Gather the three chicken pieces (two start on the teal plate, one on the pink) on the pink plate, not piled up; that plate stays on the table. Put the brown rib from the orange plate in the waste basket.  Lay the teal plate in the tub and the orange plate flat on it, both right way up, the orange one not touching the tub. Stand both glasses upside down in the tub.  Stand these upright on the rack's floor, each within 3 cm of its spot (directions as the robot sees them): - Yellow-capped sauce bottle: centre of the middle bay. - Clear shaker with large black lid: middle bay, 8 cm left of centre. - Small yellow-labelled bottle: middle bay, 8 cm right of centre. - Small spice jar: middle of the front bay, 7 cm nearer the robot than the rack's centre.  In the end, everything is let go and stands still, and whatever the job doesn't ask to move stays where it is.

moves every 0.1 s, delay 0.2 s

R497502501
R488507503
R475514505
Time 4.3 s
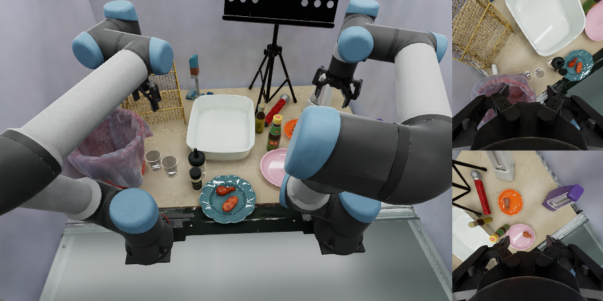C548 R583645434499600497578499438085 L433643429500600499578500437085

R460523505
R447531503500499499500
R435538497
R425542490
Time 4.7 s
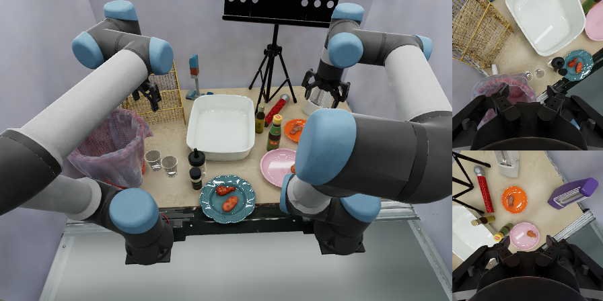C548 R571651437499600498579499438085 L433643429500600499578500437085

R418546479
R415548468500499499500
R415550455
R419549444
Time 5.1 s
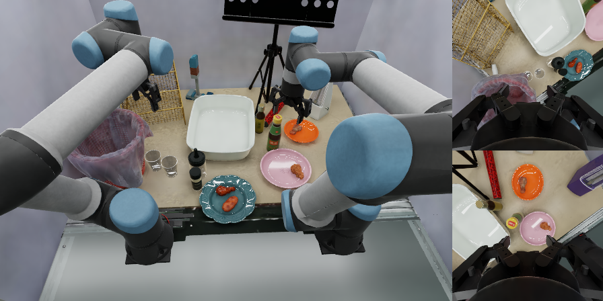C548 R542667431500600499579499439085 L433643429500600499578500437085

R427548434
R437545427500499500500
R449543424
R460538426
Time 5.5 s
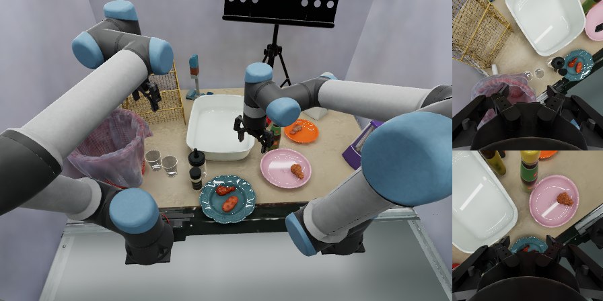C548 R514683410500600499580499440085 L433643429500600499578500437085

R472533432
R481527441
R489521454
R495514471500500500500
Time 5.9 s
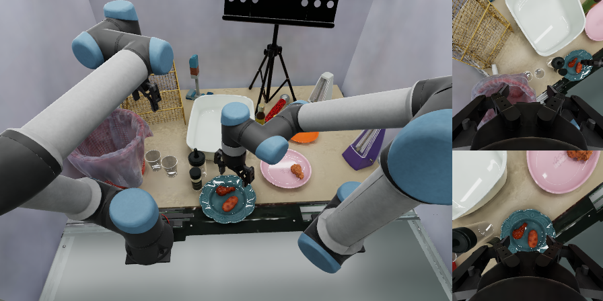C548 R501695385500600500580500440085 L433643429500600499578500437085

R500507486
R502504495
R503502498
R503503498
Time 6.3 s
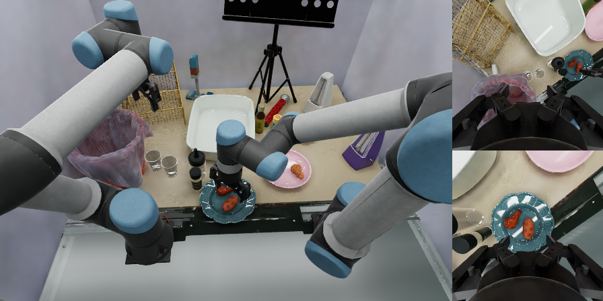C548 R499698378499600500580501440085 L433643429500600499578500437085

R503502498
R502502498
R501501498
R501501499
hold
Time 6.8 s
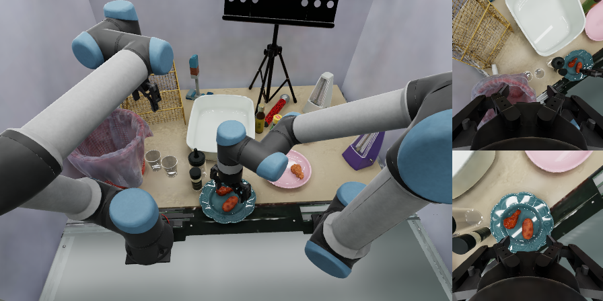C548 R499698378500600500580500440085 L433643429500600499578500437085

hold
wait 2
R500506500500500500470
R500512500500500500470
R499517500500500500472
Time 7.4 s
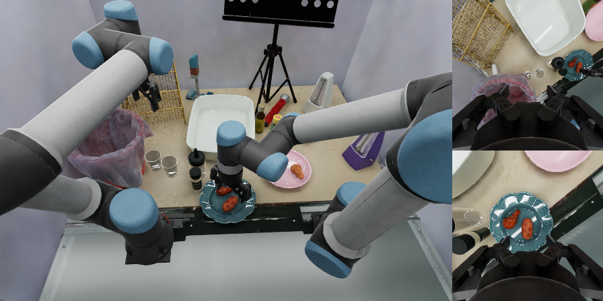C548 R500699378500600500580500440083 L433643429500600499578500437085

R499517500500500500487
R499517500
R499516499
R499516499
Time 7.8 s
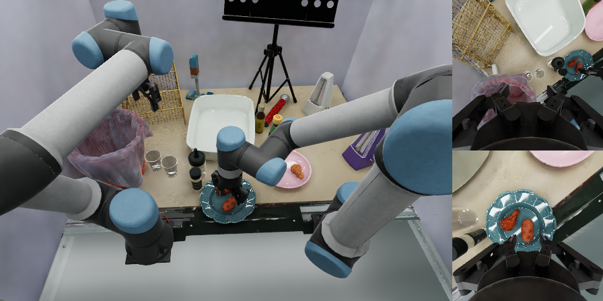C548 R499705378500600500580500440055 L433643429500600499578500437085

R499517499
R499512500
R499509500
R499507500
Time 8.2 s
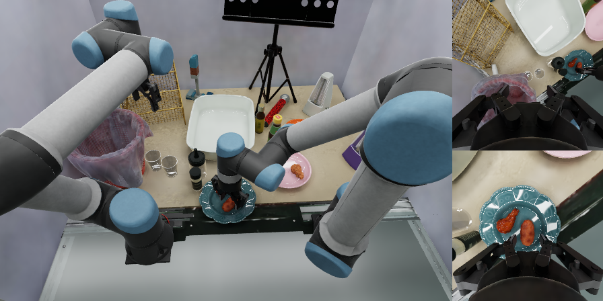C548 R499710378500600500580500440055 L433643429500600499578500437085

R499505500500500500493
R500502500500500500493
R500500500500500500494
hold
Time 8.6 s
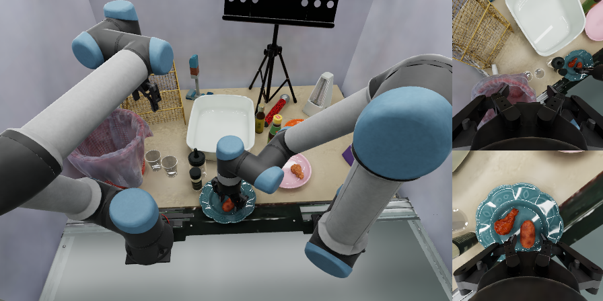C548 R499712378500600500580500440048 L433643429500600499578500437085

hold
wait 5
R499500500500500500460
R499500500500500500460
R500500500500500500460
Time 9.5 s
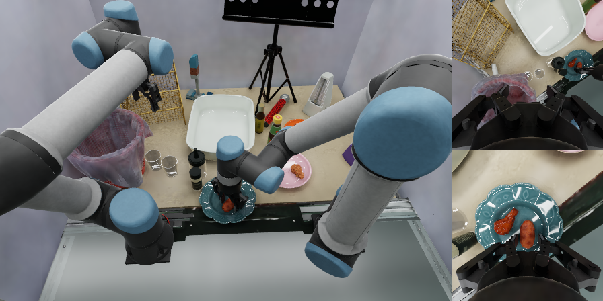C548 R499712378500600500580500440046 L433643429500600499578500437085

R500500500500500500464
R500500500500500500464
R500500500500500500464
hold
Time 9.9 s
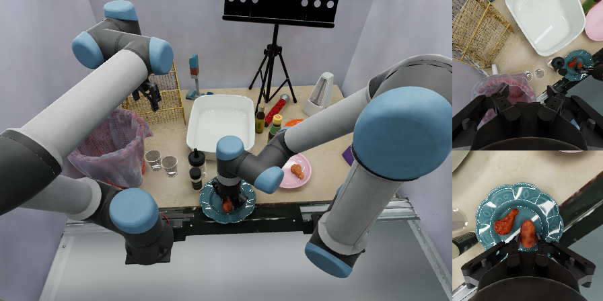C548 R499712378500600500580500440036 L433643429500600499578500437085

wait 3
R500488500
R500477500
R500466500
R500464500
R500476500
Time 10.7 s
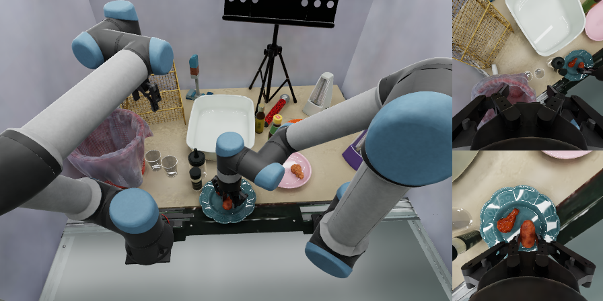C548 R499706377500600500580500440036 L433643429500600499578500437085

R499489501
R500500500
hold
hold
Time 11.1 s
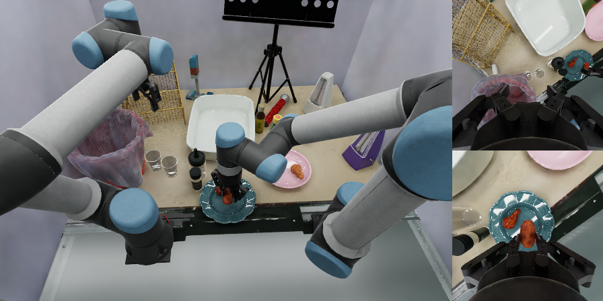C548 R499700378500600500580500440036 L433643429500600499578500437085

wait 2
R503499504500502500490
R511498515500510500490
R524496530500521500490
R539495542500532500490
R551495547500539500490
R560496547500545500490
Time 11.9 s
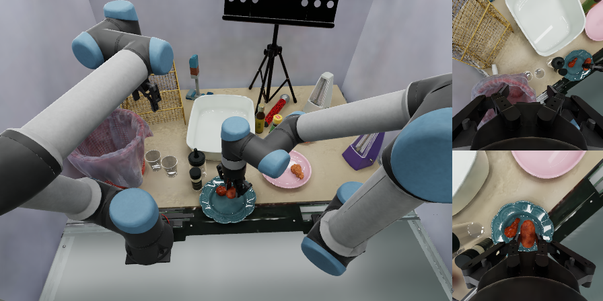C548 R506698387500600500565500424036 L433643429500600499578500437085

R566497543500548500490
R568499537500550500490
R566500528499548500490
R561502520499544500490
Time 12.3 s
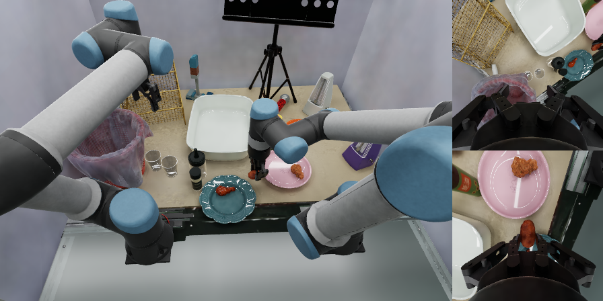C548 R529697403500600500511500401036 L433643429500600499578500437085

R552503512499538500490
R539503507500530500490
R524502503500519500490
R511502500500508500490
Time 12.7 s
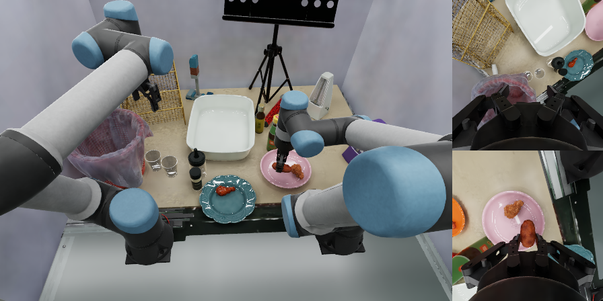C548 R549697409500600500462500408036 L433643429500600499578500437085

R503502499
R500502498
hold
hold
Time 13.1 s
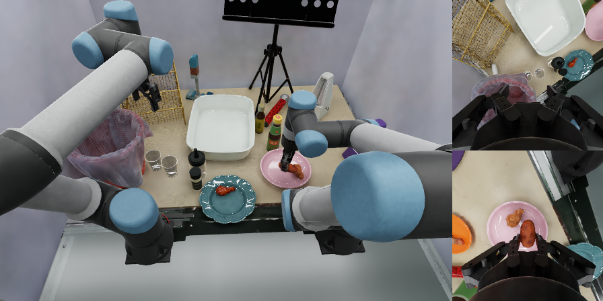C548 R551698409500600500455500411036 L433643429500600499578500437085

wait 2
R500506500500498500490
R500512500500496500490
R500516500500495500490
R500517500500495500490
R499514500500496500490
R499515499
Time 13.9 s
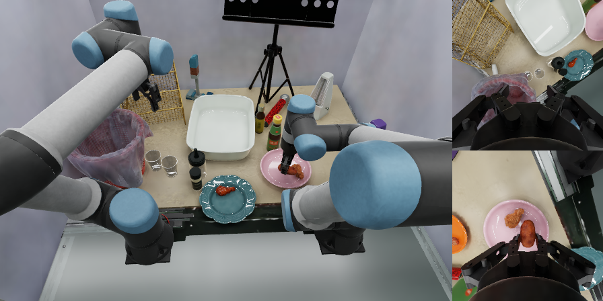C548 R551702410500600500460500408036 L433643429500600499578500437085

R500515499
R500517499
R500514500
R500511500
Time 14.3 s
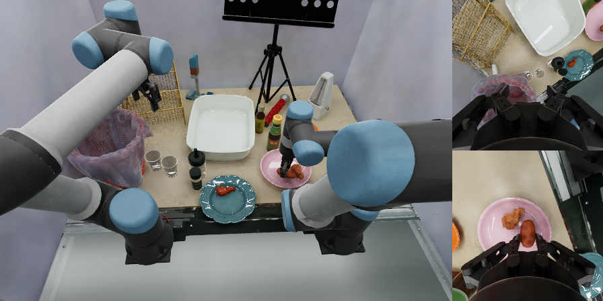C548 R551708409500600500462500408036 L433643429500600499578500437085

R500509499
R500506499499500500514
R500503500499500500512
R500500500500500500512
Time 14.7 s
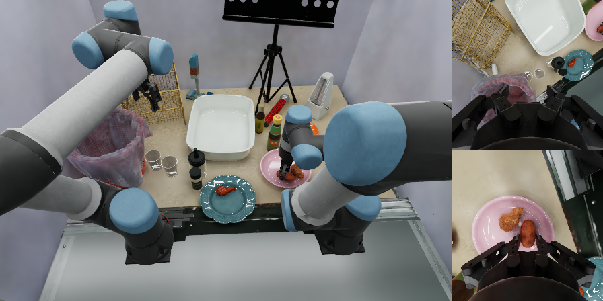C548 R551711409500600500462500408036 L433643429500600499578500437085

R500500501500500500506
hold
hold
hold
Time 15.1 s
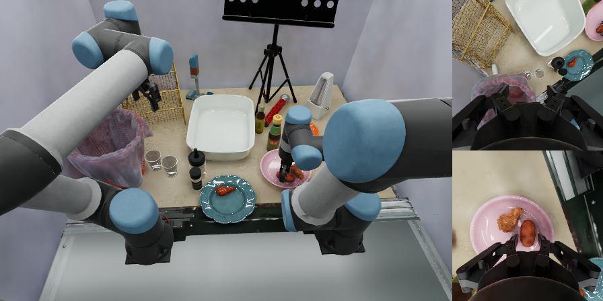C548 R551712409500600499462499408047 L433643429500600499578500437085

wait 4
R500485500
R500471500
R490457498501496500516
R480455495501491500516
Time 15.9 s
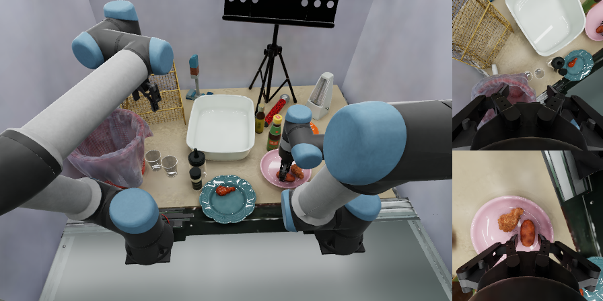C548 R551707409500600499462499408047 L433643429500600499578500437085

R466457491500485500515
R460462488500482500500
R459468488500482500500
R464472489500484500500
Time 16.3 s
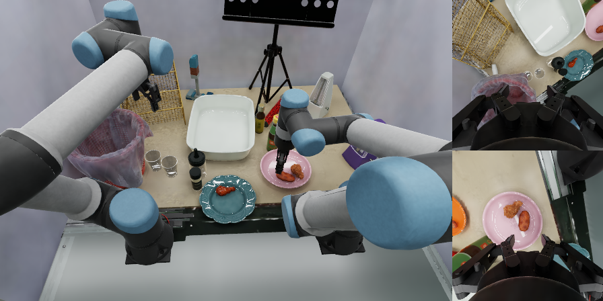C548 R541691406500600499477499403063 L433643429500600499578500437085

R479484494500490500500
R491494497500496500500
hold
hold
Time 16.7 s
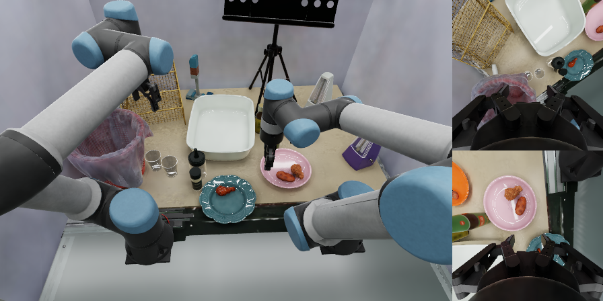C548 R532684404500600500491500400063 L433643429500600499578500437085

hold
R492502500500499500500
R472506499500496500500
R445512495500493500500
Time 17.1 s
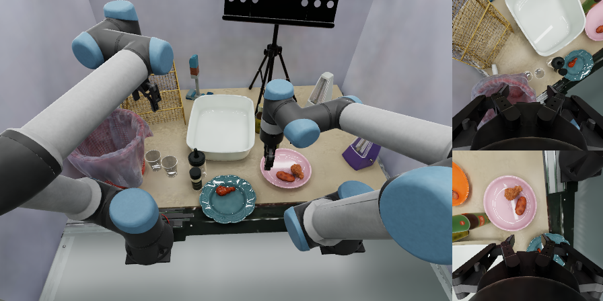C548 R531684404500600500491500400063 L433643429500600499578500437085

R424521486500491500500
R417528475500491500500
R425529469500492500500
R448522474500494500500
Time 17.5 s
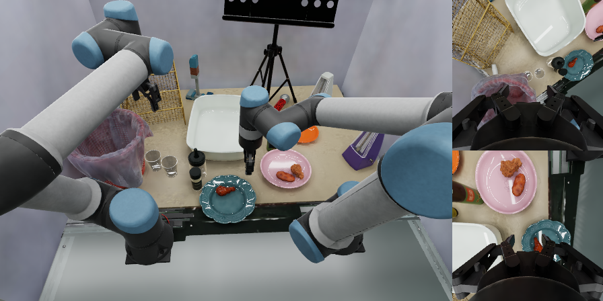C548 R508691400500600500501500400063 L433643429500600499578500437085

R475511486
R493503496
hold
hold
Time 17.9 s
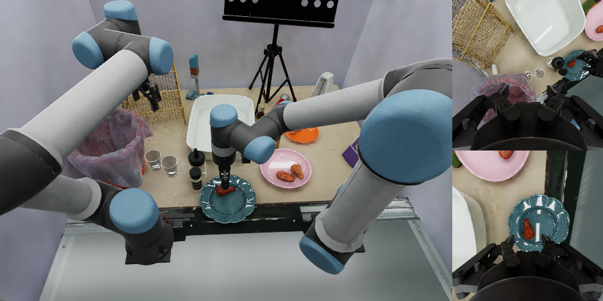C548 R495697393500600500506500400063 L433643429500600499578500437085

hold
R500505499503500500491
R500511498506500500491
R500516496507500500491
R500517496507500500500
R501517495507500500500
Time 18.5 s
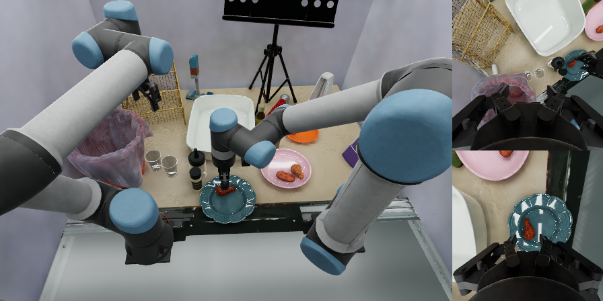C548 R494699393499600506506506400054 L433643429500600499578500437085

R502513496505500500500
R502513498
R502515500
R502518501
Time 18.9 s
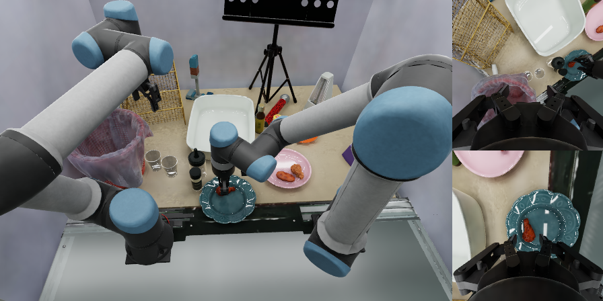C548 R494704392499599512506512401054 L433643429500600499578500437085

R502518501
R502514501
R502512500
R503507500500500499493
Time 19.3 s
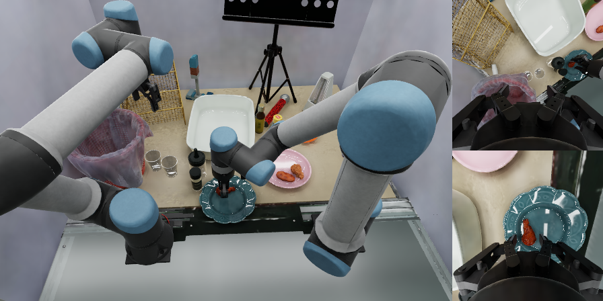C548 R494710392499599512506512401054 L433643429500600499578500437085

R503505499500500499493
R503502499500500500494
R502502498
R502502499
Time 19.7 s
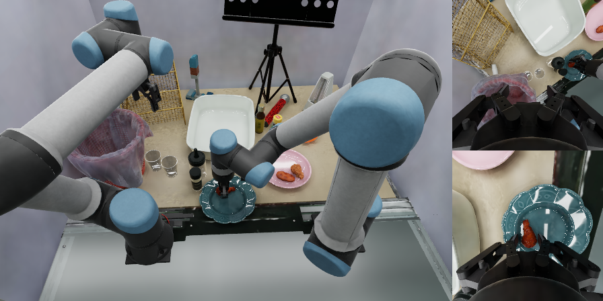C548 R494711393499599513506513401047 L433643429500600499578500437085

R502501499
R502501499
hold
hold
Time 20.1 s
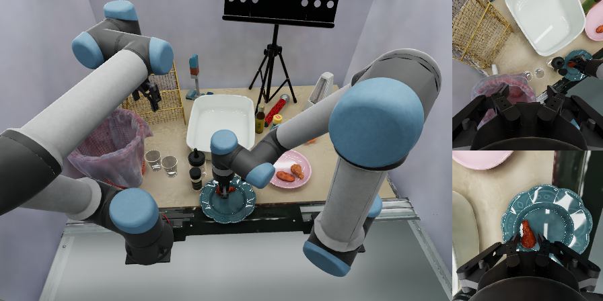C548 R494711392499599512506512401047 L433643429500600499578500437085

hold
R500500501500500500460
R500500501500500500460
R500500500500500500460
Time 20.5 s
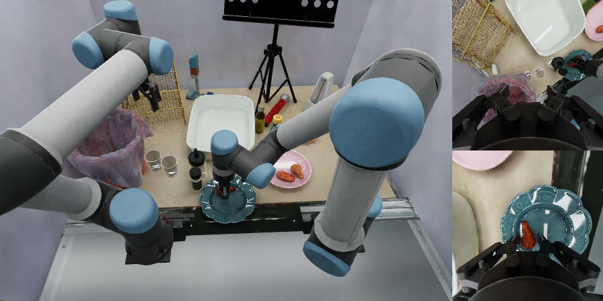C548 R494711392499599512506512401045 L433643429500600499578500437085

R500498499500500500466
R500499500500500500466
R500498500500500500466
hold
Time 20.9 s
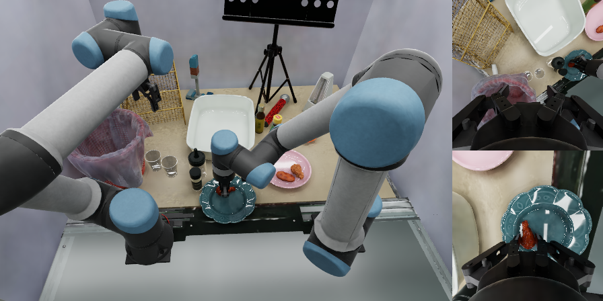C548 R495711392499599512506512401034 L433643429500600499578500437085

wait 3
R499488500
R499476500
R499466500
R499464500
